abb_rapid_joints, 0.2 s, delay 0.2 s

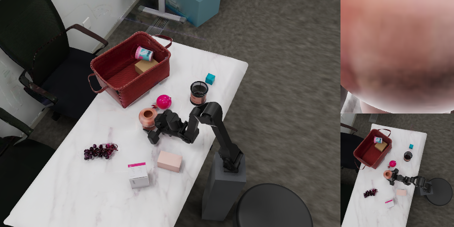R joints -25 118 31 66 0 1, 399 -187 20, 85 -40 -35, -43 -90 -1, 86. Camera 229 579 1298, 5 -55 -84, -100 -9 0
MoveAbsJ [-25.2,117.6,30.7,66.3,-0.3,0.6], vmax, fine, tool0;
g_MoveTo 85.7;

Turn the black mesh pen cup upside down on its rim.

MoveAbsJ [-25.0,92.5,17.9,54.0,0.1,0.6], vmax, fine, tool0;
g_MoveTo 85.6;
